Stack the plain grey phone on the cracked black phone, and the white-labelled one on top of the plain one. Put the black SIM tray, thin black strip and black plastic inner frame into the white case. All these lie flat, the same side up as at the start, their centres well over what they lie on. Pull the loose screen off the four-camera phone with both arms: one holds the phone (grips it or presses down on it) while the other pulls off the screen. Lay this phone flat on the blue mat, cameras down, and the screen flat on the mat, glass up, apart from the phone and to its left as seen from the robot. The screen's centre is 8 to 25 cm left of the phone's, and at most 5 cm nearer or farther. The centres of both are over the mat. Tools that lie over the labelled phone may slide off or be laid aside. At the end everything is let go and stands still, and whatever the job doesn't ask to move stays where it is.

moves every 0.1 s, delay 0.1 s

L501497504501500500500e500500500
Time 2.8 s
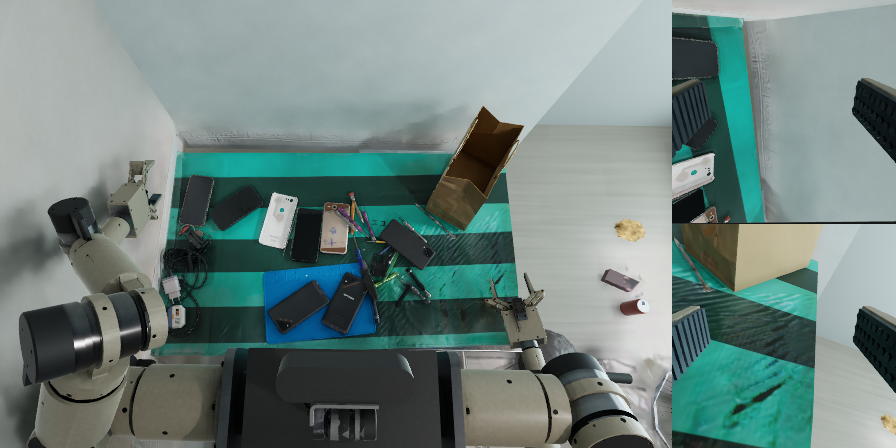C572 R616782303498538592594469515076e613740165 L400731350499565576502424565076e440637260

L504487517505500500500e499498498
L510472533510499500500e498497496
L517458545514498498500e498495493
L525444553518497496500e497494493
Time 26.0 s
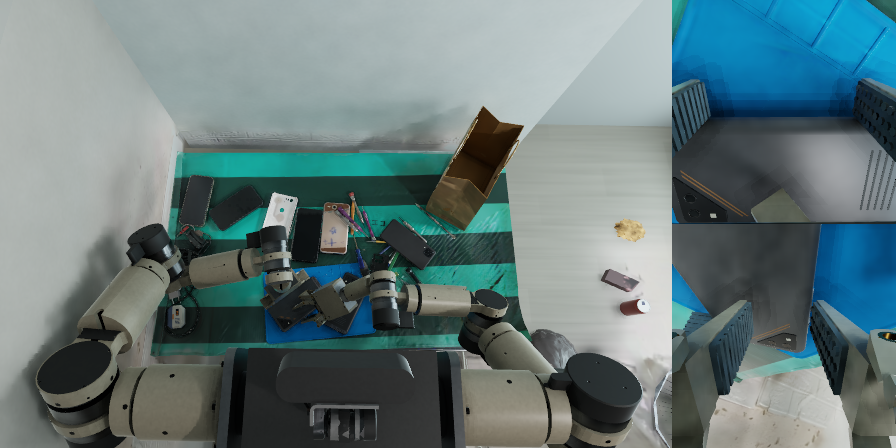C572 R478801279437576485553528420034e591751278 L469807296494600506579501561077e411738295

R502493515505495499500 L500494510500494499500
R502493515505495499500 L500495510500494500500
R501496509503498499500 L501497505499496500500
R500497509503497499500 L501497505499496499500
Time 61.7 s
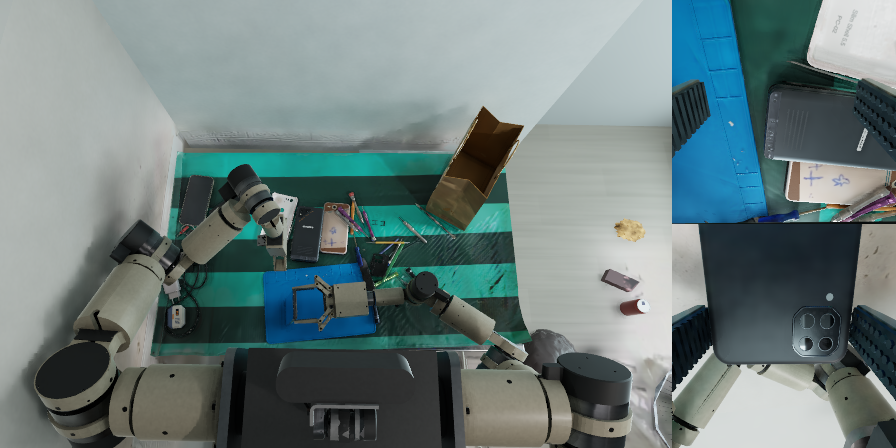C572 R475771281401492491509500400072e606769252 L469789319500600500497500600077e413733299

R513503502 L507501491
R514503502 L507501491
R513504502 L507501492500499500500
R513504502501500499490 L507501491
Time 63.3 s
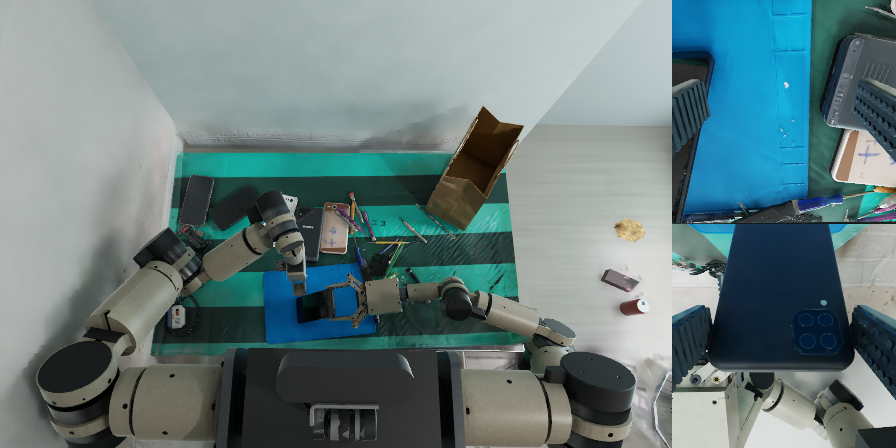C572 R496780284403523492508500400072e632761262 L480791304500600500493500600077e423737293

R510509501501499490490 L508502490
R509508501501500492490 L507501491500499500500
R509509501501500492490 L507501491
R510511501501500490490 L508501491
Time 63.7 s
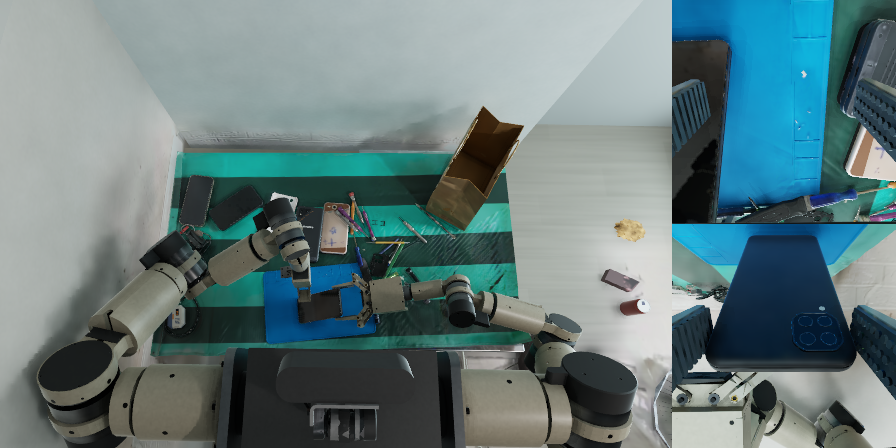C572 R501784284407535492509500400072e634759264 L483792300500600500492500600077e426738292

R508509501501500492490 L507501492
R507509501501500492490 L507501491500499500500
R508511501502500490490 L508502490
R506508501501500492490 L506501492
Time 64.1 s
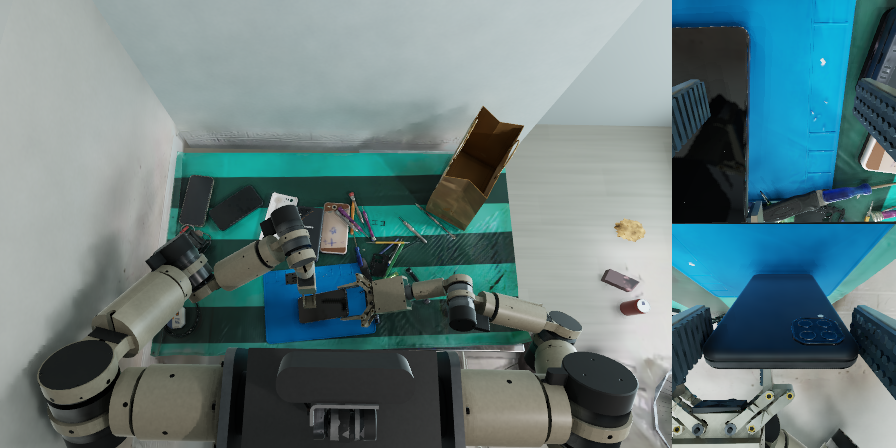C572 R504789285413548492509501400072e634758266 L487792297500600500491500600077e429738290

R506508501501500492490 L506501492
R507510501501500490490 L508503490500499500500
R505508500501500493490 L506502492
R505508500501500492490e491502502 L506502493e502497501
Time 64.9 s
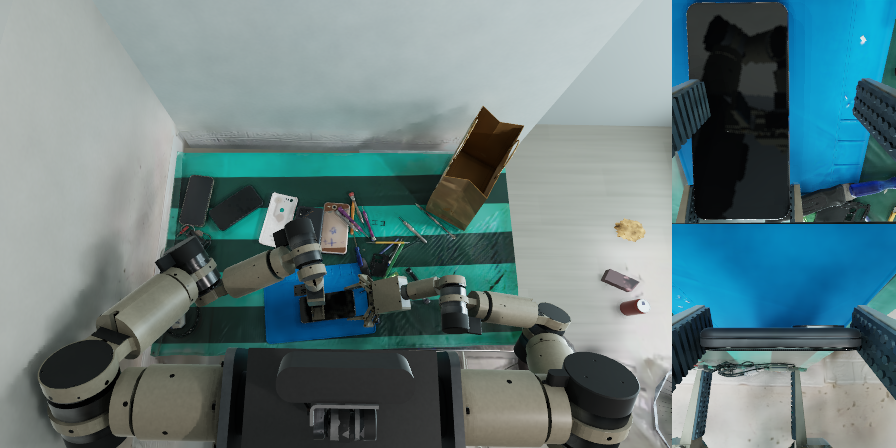C572 R509797285428569494509501400072e627758270 L492794290500600500490500600077e433738288

R504509501501500492490 L505503494
R503507500501500493490 L504502494
R503508500501500492490 L504502495
R502507500501500493490 L504503496
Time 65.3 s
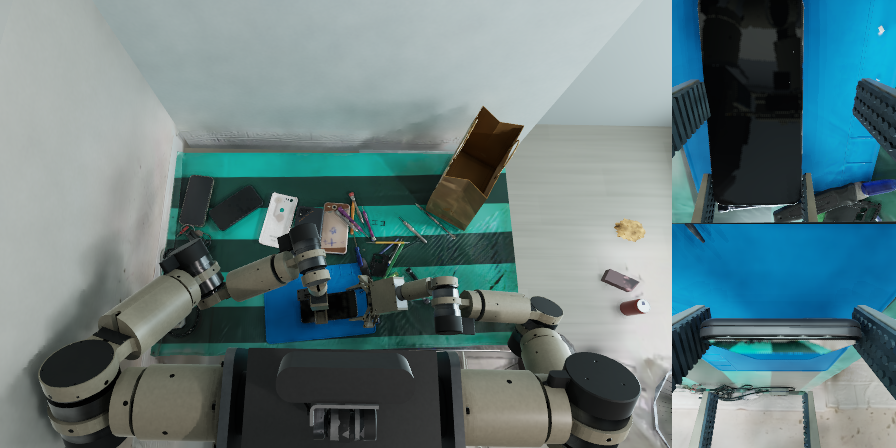C572 R511801285437577495509501400072e623756274 L494795288500600500490500600077e434739286

R501505500501500495490e489501501 L503502496
R501505500500500495490e489501501 L503502496
R501505500500500495490 L503502496e500496502
R501504500501500495490 L503502496e500496503
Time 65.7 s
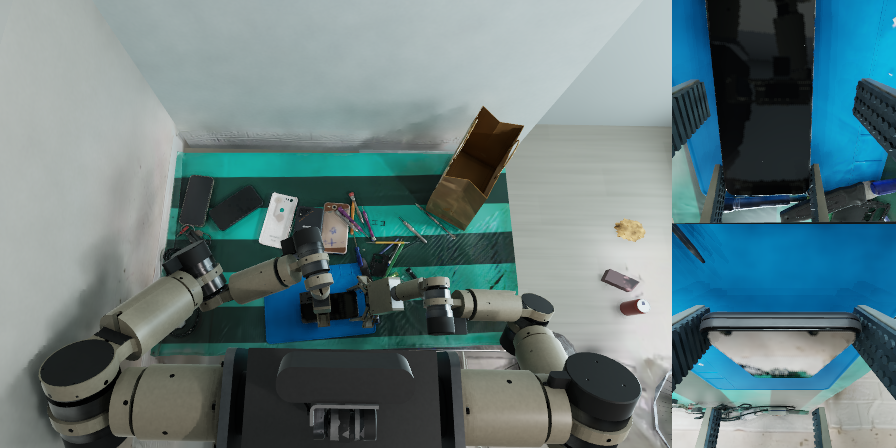C572 R512804285444583496509501400072e618756275 L495796286500600500490500600077e435739285

R501504500501500495490 L503502498
R501504500500500496490 L503502498
R501503500 L501501498
R501502500500500498490 L501501498
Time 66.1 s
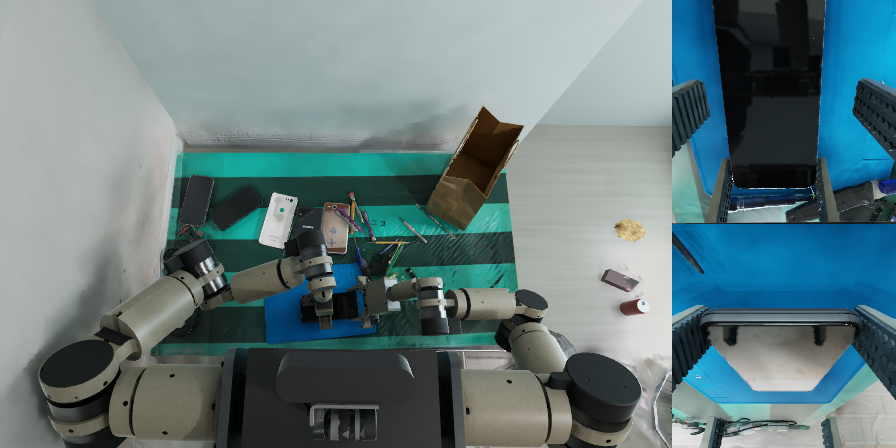C572 R512805285449586496509501400072e615755277 L496797285500600500490500600077e436738286

R501502500501500497490 L502501498
R500502500 L502501498
R500502500500500498490 L501501498
R501502500 L501501498
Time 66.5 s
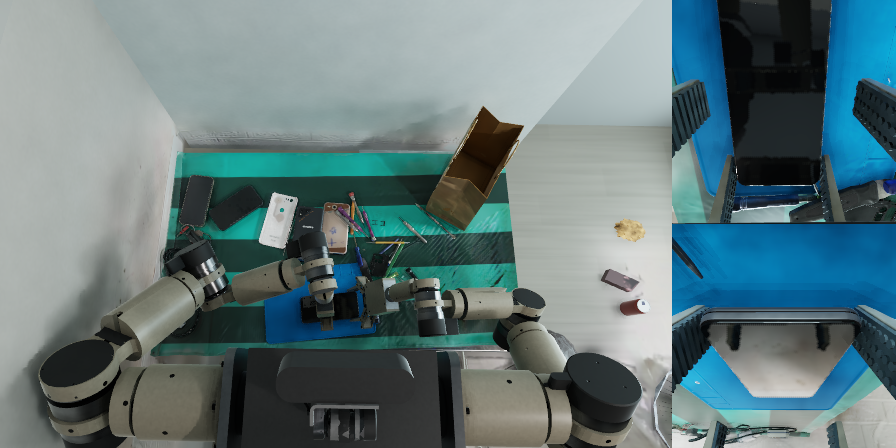C572 R513806285452587497509502400072e613754278 L497797284500600500490500600077e437738285

R500502500500500499490 L501501498
R501502500500500498490 L502501499
R501502500 L502501499e499496503
R500502500500500498490 L501501498e499496503
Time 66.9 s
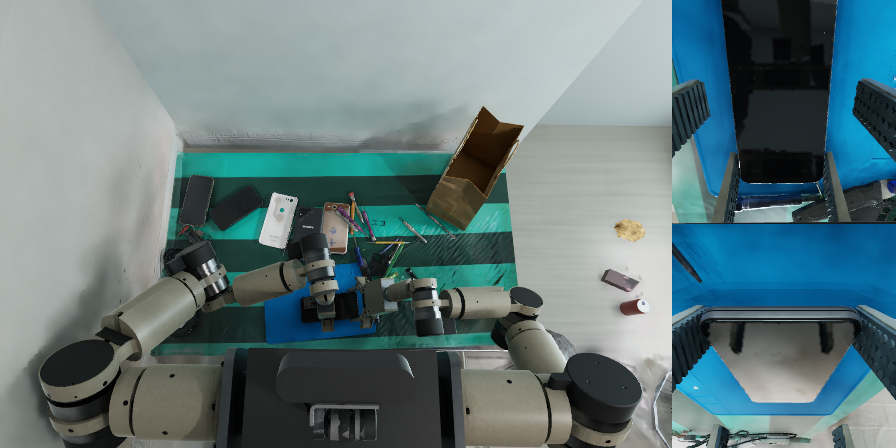C572 R513807285454589497509501400072e612754279 L498798283500600500490500600077e437738285

R500502500
R500501500500500500514
R501500500500500500505
hold
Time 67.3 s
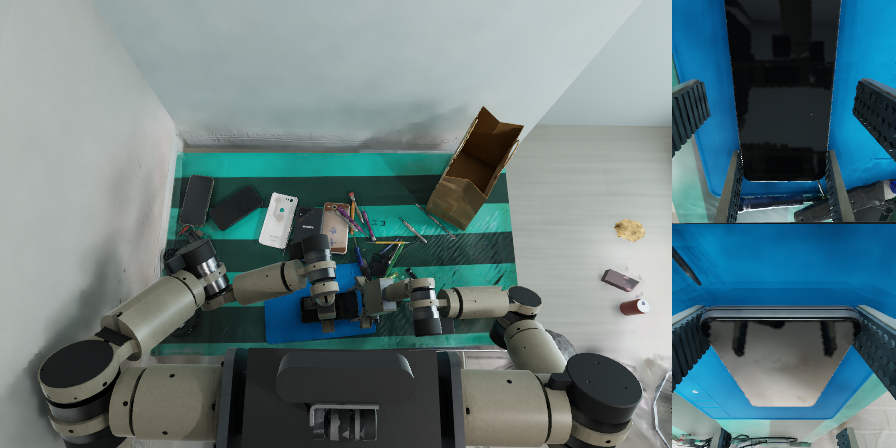C572 R513807285455589497509501400073e611754279 L498798283500600500490500600077e437737286

hold
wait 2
R499500500
R498500500
R498500500
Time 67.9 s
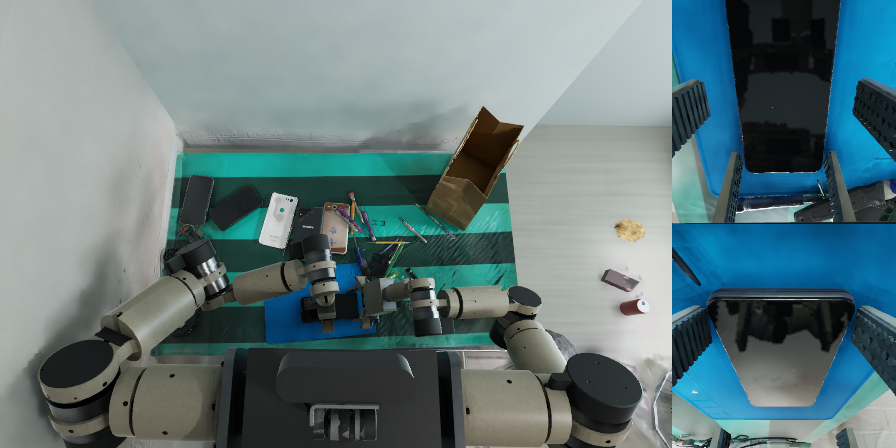C572 R513807285455589497509501400075e611754279 L498798283500600500490500600077e437737286

R497500500
hold
R500500500500500500486
R500500500500500500485
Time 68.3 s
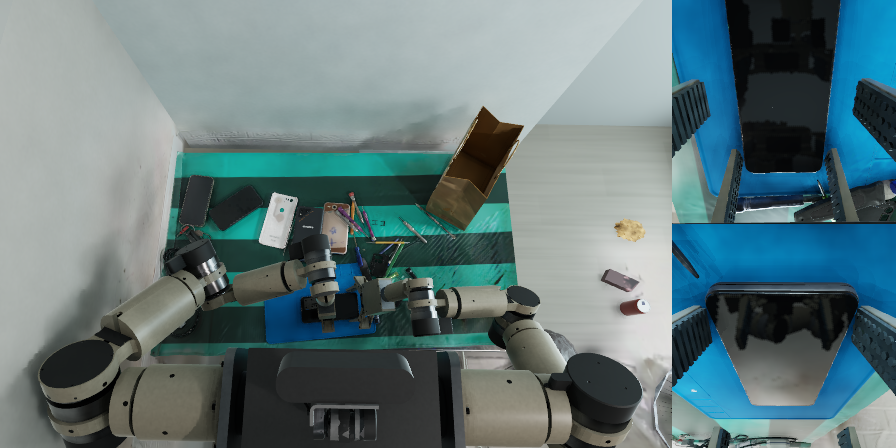C572 R512807285455589497509501400073e610754279 L498798283500600500490500600077e437737286

R500500500500500500489
R500500500500500500489
R500500500500500500489
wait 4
L500504500
L499507500
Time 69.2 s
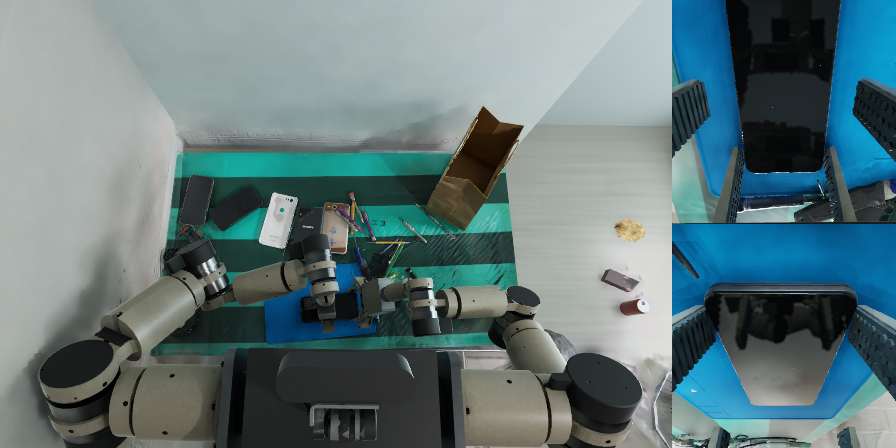C572 R512807285455589497509501400072e610754279 L498798283500600500490500600077e437737286

L499507500
L499507500
L499506500
L499504500
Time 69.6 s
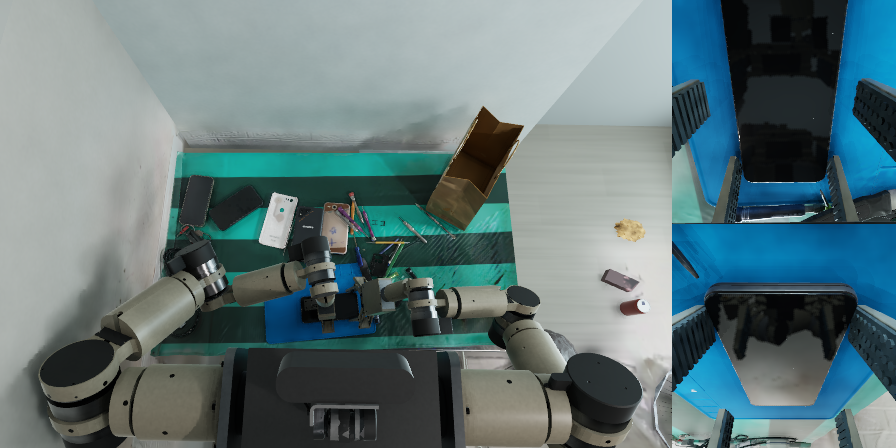C572 R512807285455589497509501400072e610754279 L497801283500600500490500600077e436739285

L499504500
L499505500
L499504500
L499504500
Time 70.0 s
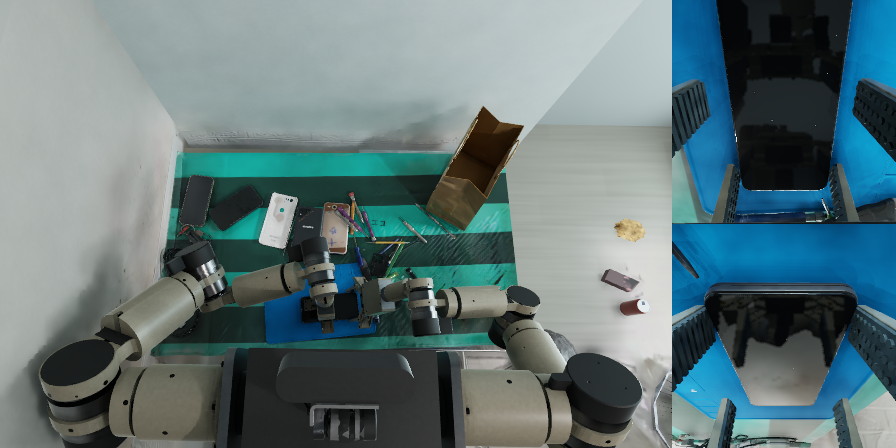C572 R512807285455589497509501400072e610754279 L497803283500600500490500600077e435740285

L499504500
L499503500
L499503501
L499503501
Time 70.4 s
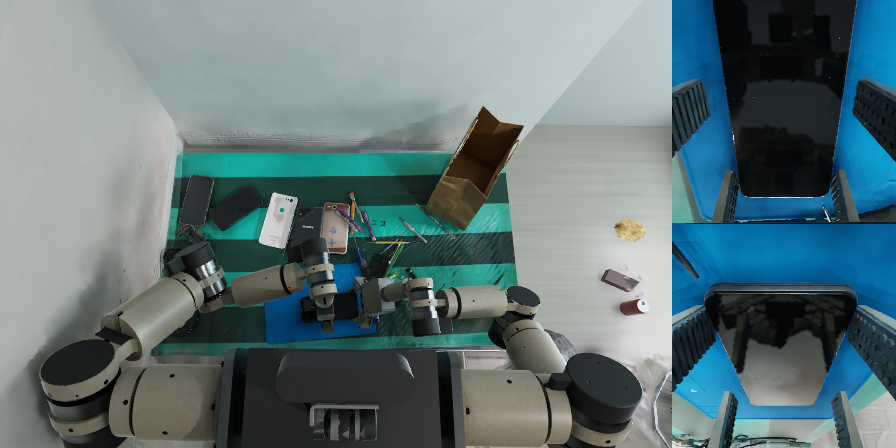C572 R512807285455589497509501400072e610754279 L497804283500600500490500600077e435740285

L500502500
L500502500
L499502500
L499502500
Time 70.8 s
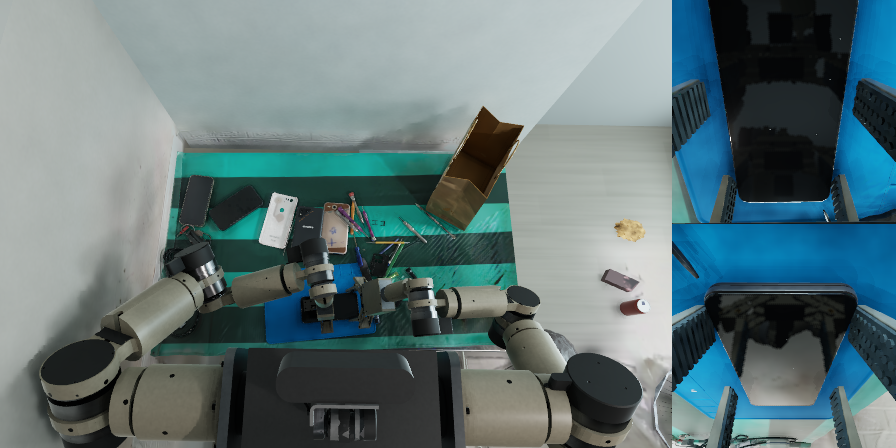C572 R512807285455589497509501400072e610754279 L497805283500600500490500600077e435740284

L500502500
L500502500
L500502500
L500503500
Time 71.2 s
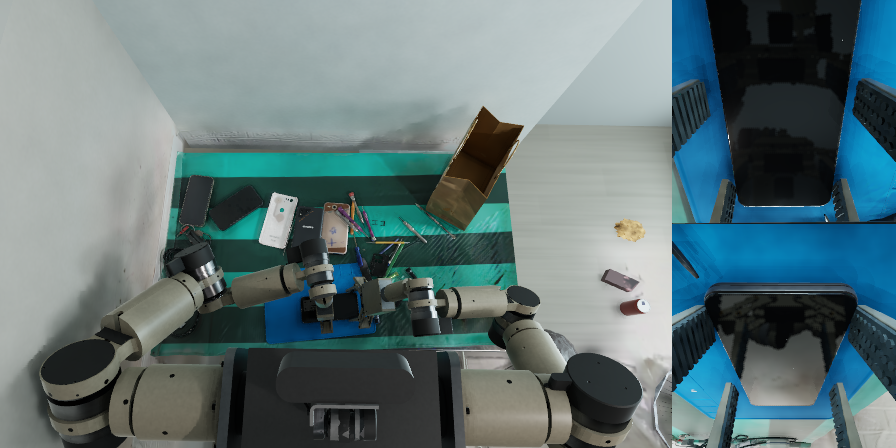C572 R512807285455589497509501400072e610754279 L497806283500600500490500600077e435741284

L500503500
Le497498503
Le497498504
hold
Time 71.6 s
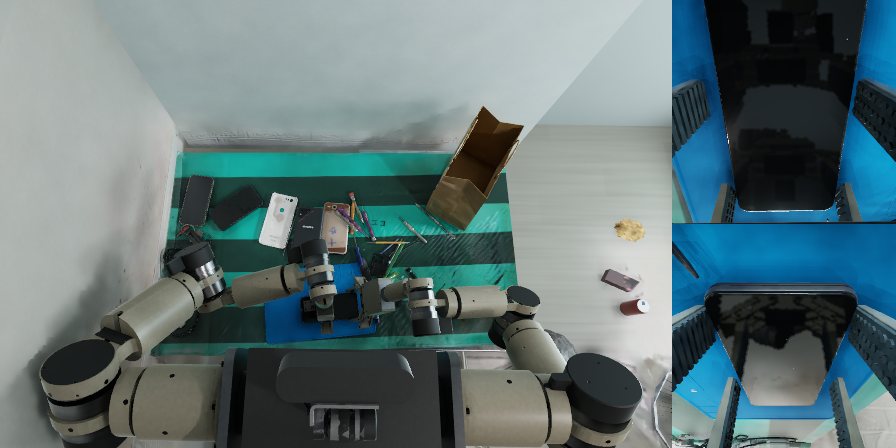C572 R512807285455589497509501400072e610754279 L497807282500600500490500600077e434741285

hold
hold
L500500500500500499483
L500500500500500499483
L499500500500499500487
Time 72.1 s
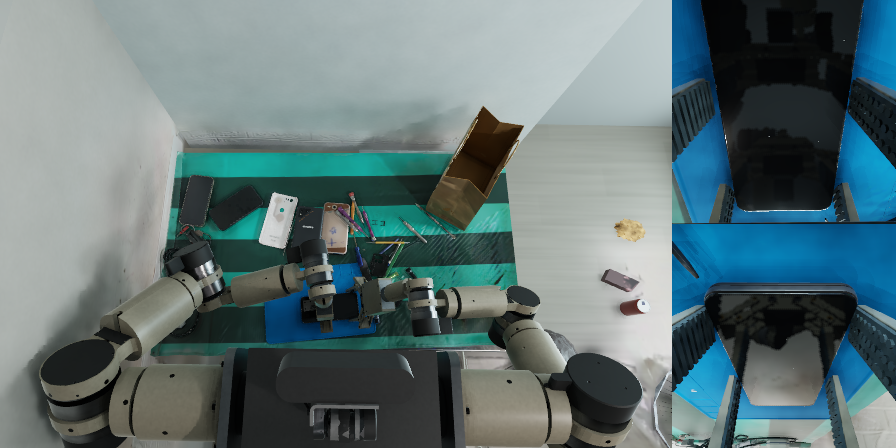C572 R512807285455589497509501400072e610754279 L497807283500600500490500600071e434741285

L500500500500500500491
L500500500500500500491
L500500500499500500491
hold
hold
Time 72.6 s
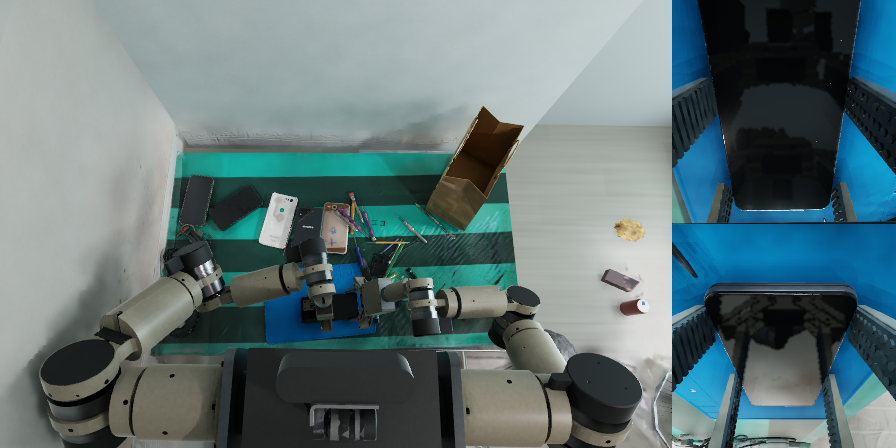C572 R512807285455589497509501400072e610754279 L497807283500600499490501600070e434741285

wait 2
L500499500
L500498500
L500497500
L500496500
L500494500
L500493500
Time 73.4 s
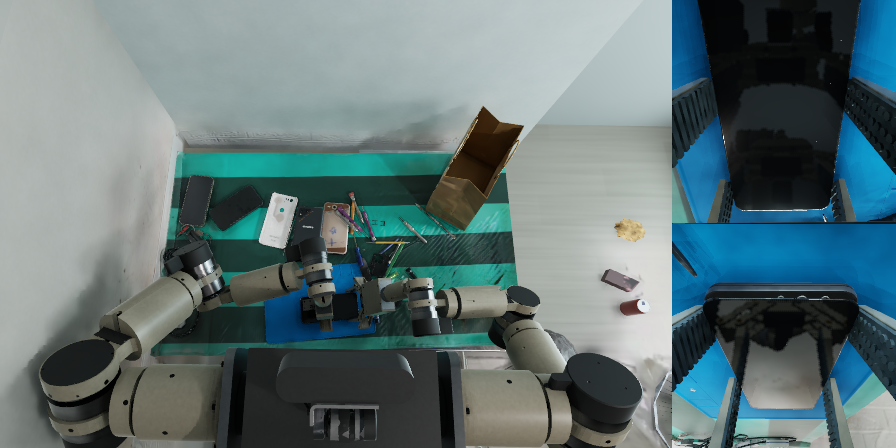C572 R512807285455589497509501400072e610754279 L496806283500600499490501600070e434740285

L497493500
L494494499
L490495499
L488496499
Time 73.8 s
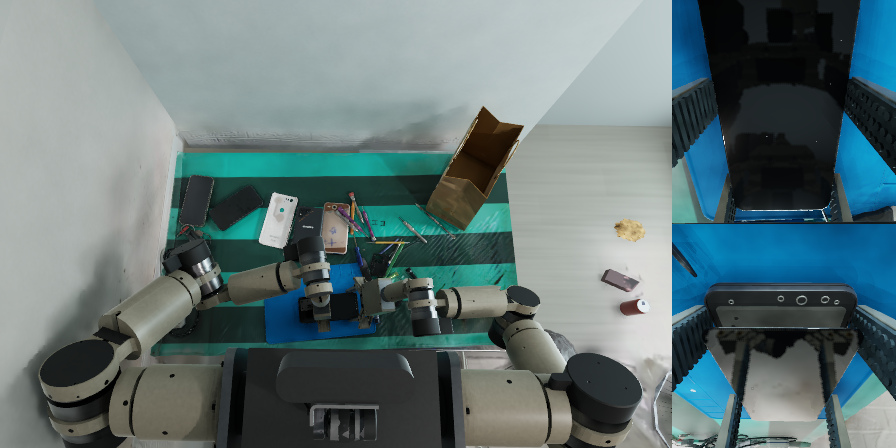C572 R512807285455589497509501400072e610754279 L494803282500600499490501599070e432740286

L487498499
L487498499
L488499499501491500490
L488501499501483500490
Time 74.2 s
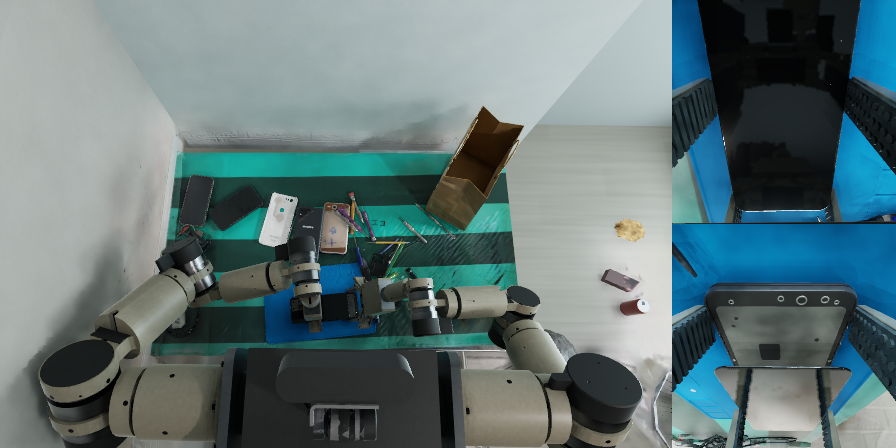C572 R512807285455589497509501400072e610754279 L489802282501600499487501599070e428742287

L488501498500482500490
L488501499499482500490
L490502499500482500490
L492502499500482500490
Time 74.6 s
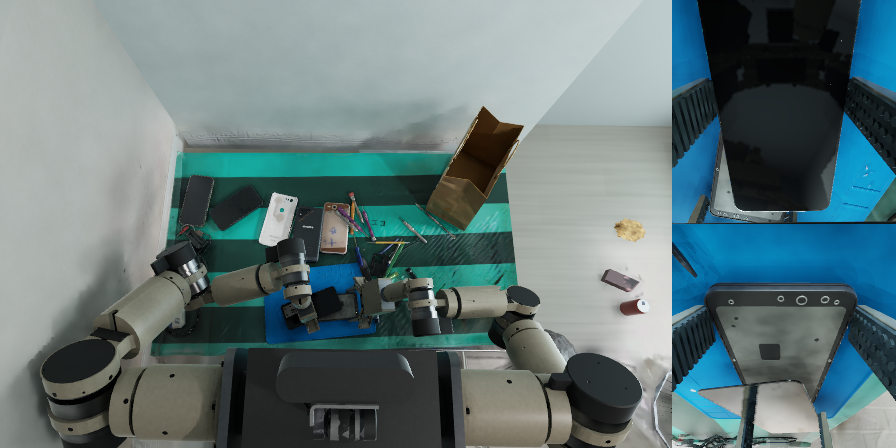C572 R512807285455589497509501400072e610754279 L484802281500600500460501592069e424745286

L493501499500482500490
L492502499500481500490
L492502499500482500490
L492502499500482500490
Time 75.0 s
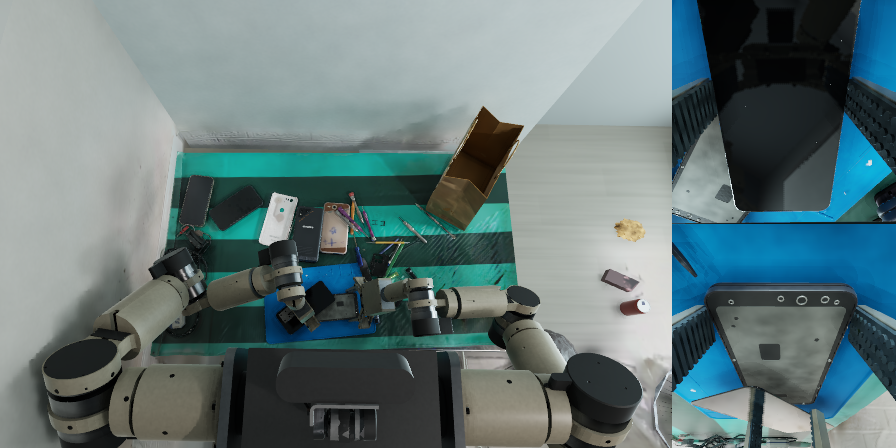C572 R512807285455589497509501400072e610754279 L481803281500600500436500577070e422749283

L493502499500482500490
L493502498500482500490
L492502498500481500490
L492502499500482500490
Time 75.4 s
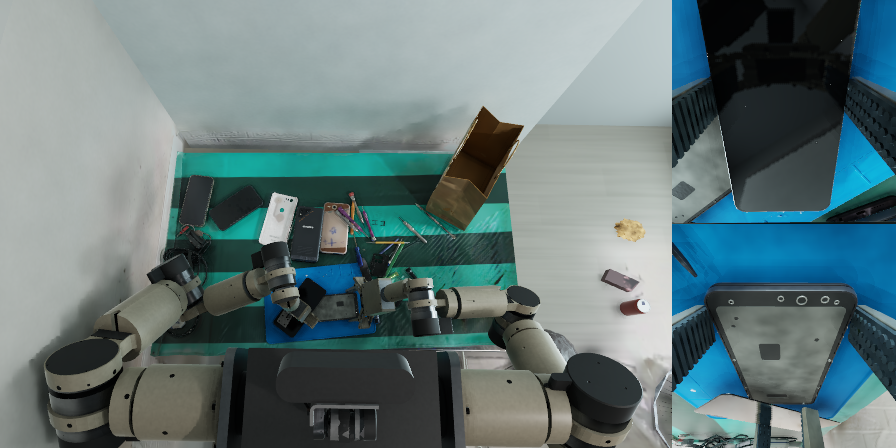C572 R512807285455589497509501400072e610754279 L477804281500600500417500556069e420752280

L492502499500482500490
L492502499500481500490
L493502499500482499490e493504497
L493502499500482499490e492504498
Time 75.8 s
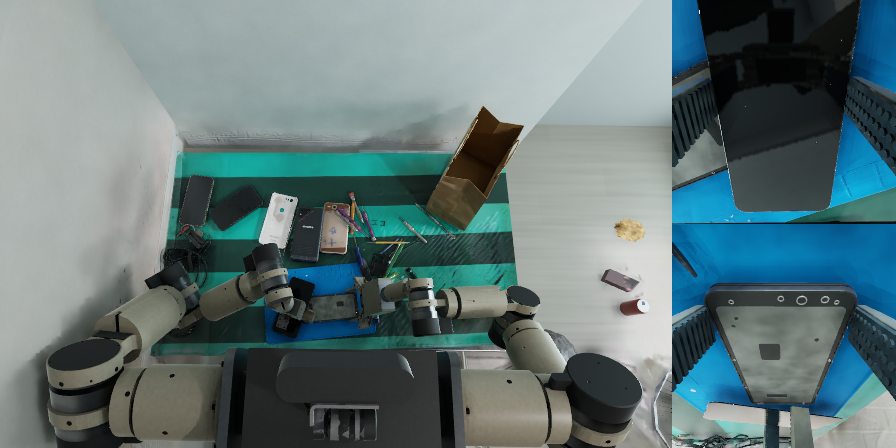C572 R512807285455589497509501400072e610754279 L474805280501600500405501530069e418756277

L491502499500482500490
L492502499499482500490
L493502499500481500490
L492502499500481500490
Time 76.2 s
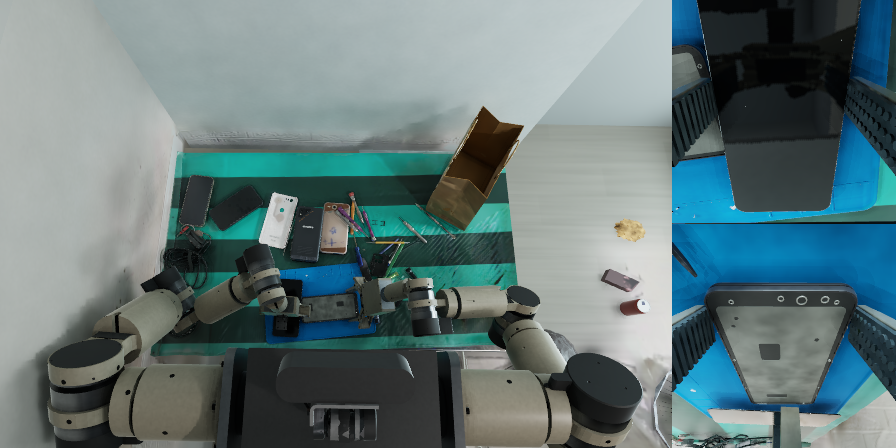C572 R512807285455589497509501400072e610754279 L471806280501600500400501502069e415758275

L496505499500490500490
L499508500e494499504
L500506500e494497507
L500500500
